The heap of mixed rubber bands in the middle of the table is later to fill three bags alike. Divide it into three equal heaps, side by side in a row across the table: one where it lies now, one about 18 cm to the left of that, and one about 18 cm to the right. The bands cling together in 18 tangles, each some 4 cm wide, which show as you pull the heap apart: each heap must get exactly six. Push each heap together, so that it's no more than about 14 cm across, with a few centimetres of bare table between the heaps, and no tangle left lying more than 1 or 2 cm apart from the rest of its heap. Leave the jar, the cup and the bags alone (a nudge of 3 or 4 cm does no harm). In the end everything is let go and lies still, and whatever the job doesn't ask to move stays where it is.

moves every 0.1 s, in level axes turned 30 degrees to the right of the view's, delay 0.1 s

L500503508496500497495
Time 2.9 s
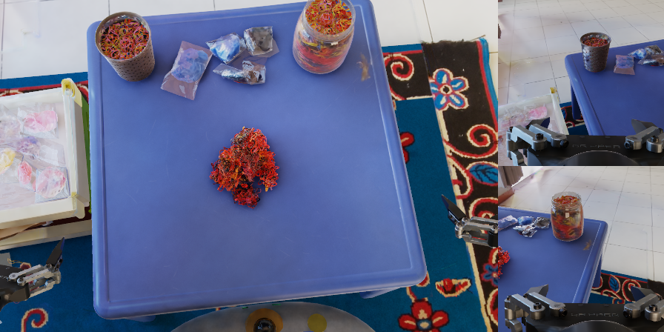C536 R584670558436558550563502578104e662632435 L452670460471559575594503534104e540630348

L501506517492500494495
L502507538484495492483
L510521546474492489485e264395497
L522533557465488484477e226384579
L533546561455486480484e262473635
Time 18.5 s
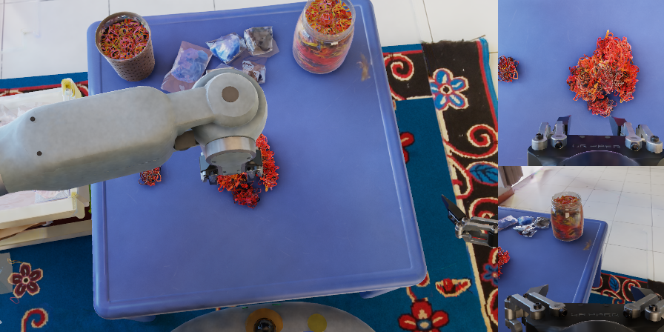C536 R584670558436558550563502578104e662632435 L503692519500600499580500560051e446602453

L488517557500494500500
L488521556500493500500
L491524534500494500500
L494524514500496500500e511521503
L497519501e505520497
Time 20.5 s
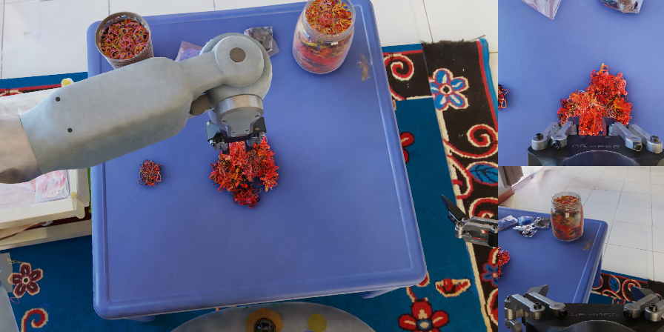C536 R584670558436558550563502578104e662632435 L497696528500600500577500564028e448606455

L499492445500505499490
L500495461500504499490
L500497475
L502498488e496490495
L501500495e498491500
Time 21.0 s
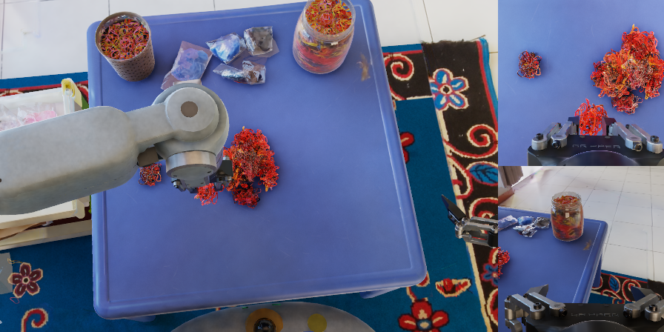C536 R584670558436558550563502578104e662632435 L496693508500600500580500559028e441603440

hold
hold
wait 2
L489504499
L479508497500498500490
L460514495500495501490
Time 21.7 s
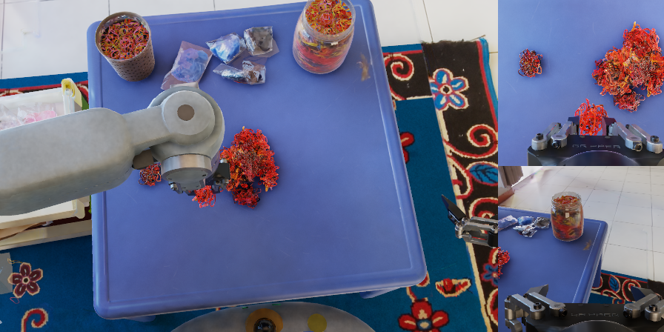C536 R584670558436558550563502578104e662632435 L493694507500600500580500560028e439601437

L450518494499494500490
L444519493499493500490
L443519494500493501490
L444521493499493501490
L445523492499493500490
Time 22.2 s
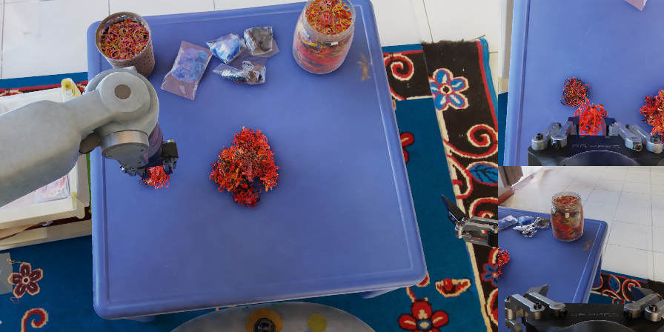C536 R584670558436558550563502578104e662632435 L468703505500600500574499567028e437601426

L461526494499495500490
L477528495499497501490
L494523497
L498516498
L500508499500500500514
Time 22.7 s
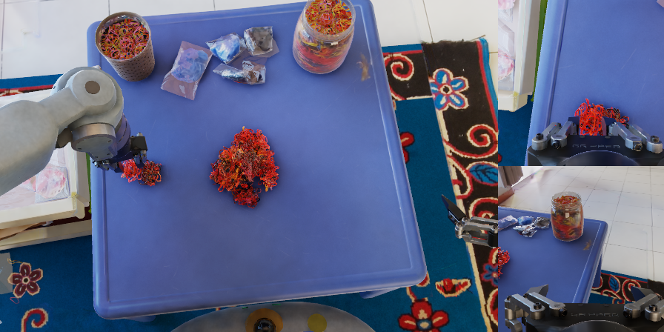C536 R584670558436558550563502578104e662632435 L457713503500600500571500570028e437603423

L500505499500500500510
L500503499500500500507
L499502499
hold
hold
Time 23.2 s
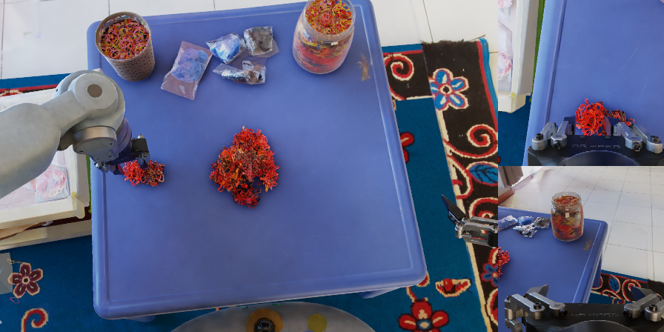C536 R584670558436558550563502578104e662632435 L457715503500600500571500570037e437603423

L499493499
L499485500
L515475504500501500500
L530469509501503500500
L550471514501506500507
L560476516501506500507
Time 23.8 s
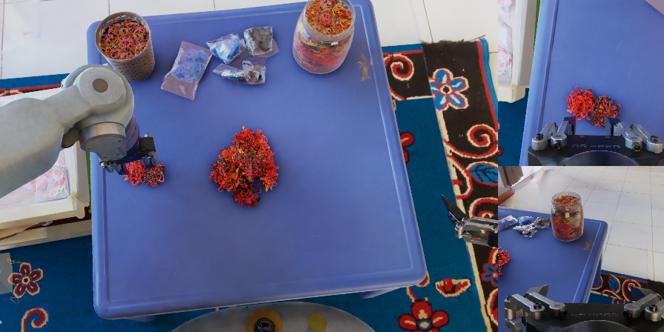C536 R584670558436558550563502578104e662632435 L464706504499600499572501569038e437601425

L566480515501507499509
L564480514501507499505
L561480514500506499507
L559481514500506499505
L542486511501505500500
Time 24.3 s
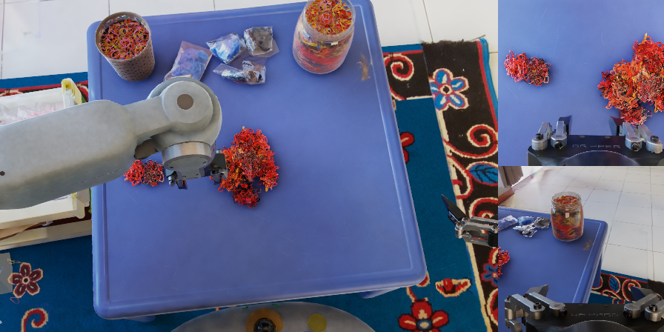C536 R584670558436558550563502578104e662632435 L497696512500600499579501561051e441603442

L527490507501503500500
L511495503
L505497502
L501498501
L501498501
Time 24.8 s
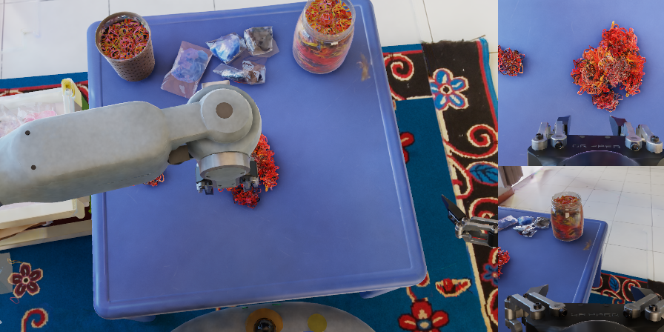C536 R584670558436558550563502578104e662632435 L504694513500600500580500559051e444604449

hold
hold
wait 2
L496502511
L492504522500498500500
L485507544500495500500
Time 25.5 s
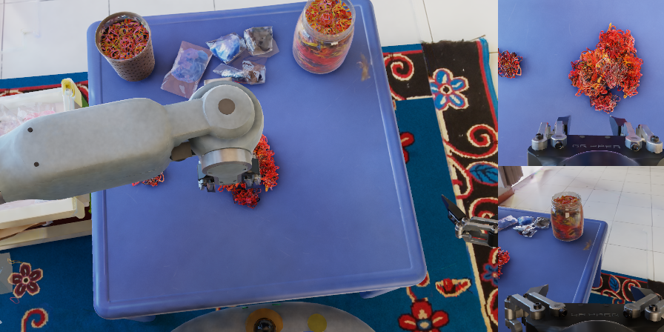C536 R584670558436558550563502578104e662632435 L504694516500600500581500559051e445604451

L481508559500494500500
L480518561500493500500
L480528555500493501500
L486533530499495501500
L492532508e511523502
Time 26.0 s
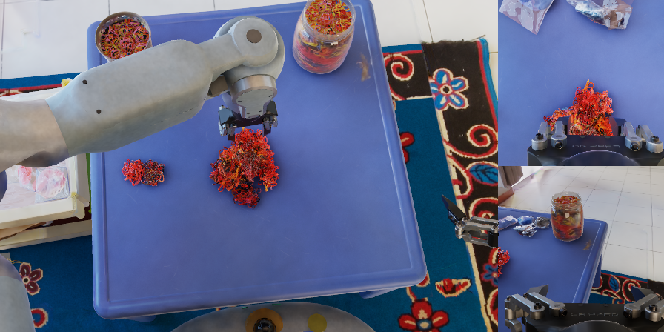C536 R584670558436558550563502578104e662632435 L498701542500600500575499566051e454607464

L496524497e505521495
L501516497
L500507501500500500467
L499504500500500500467
L499502500500500500476
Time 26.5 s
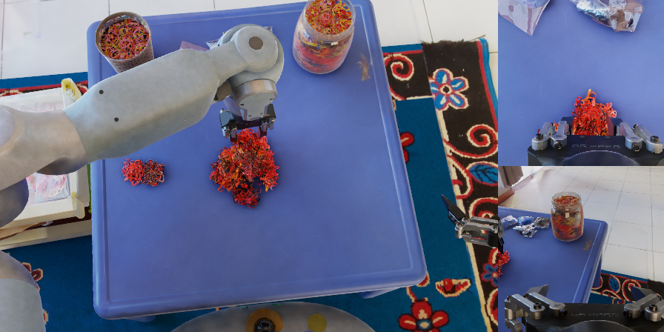C536 R584670558436558550563502578104e662632435 L496709542500600499574500567036e457613465

L498502499500500500490
L498502499500500500490
L498502499500500500490
L498501499
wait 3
L500494500
L500487499
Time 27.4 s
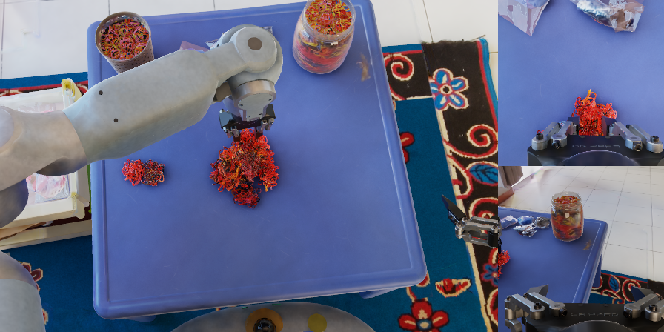C536 R584670558436558550563502578104e662632435 L496710542500600499575500567029e456613464

L500471498
L501459498501501500490
L502464481501503500490
L503475462501505500490
L503488447500505499490
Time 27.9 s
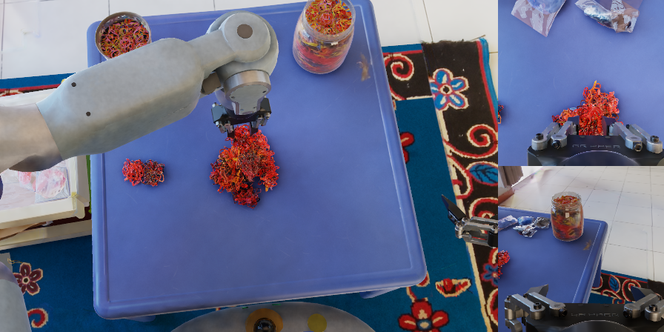C536 R584670558436558550563502578104e662632435 L495696536500600500576501565029e451607460

L505493444500505499490
L505497447500505500490
L506499451500505500490
L505499465500503500490
L504499477e492486488
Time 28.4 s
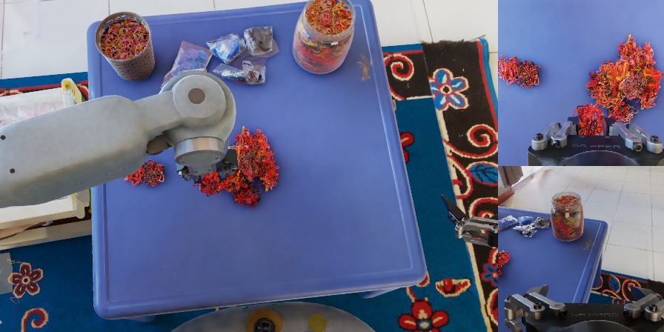C536 R584670558436558550563502578104e662632435 L495694512500600500580500560029e442605442

L503499490e496487497
L499499496
hold
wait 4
L488504502
L475508504500498499490
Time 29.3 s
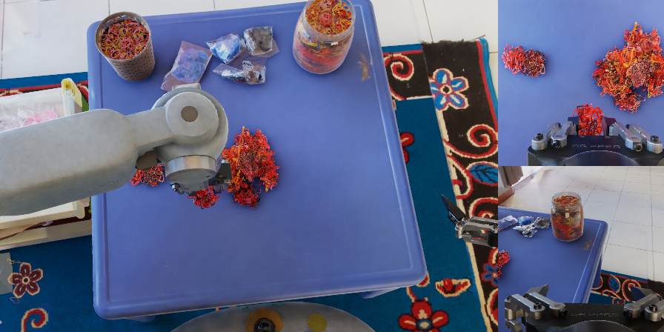C536 R584670558436558550563502578104e662632435 L496694508500600500581500559029e440602439

L452516507500494500490
L438521510500492500490
L431525509499491501490
L430526509499491501490
L450529506499494500490
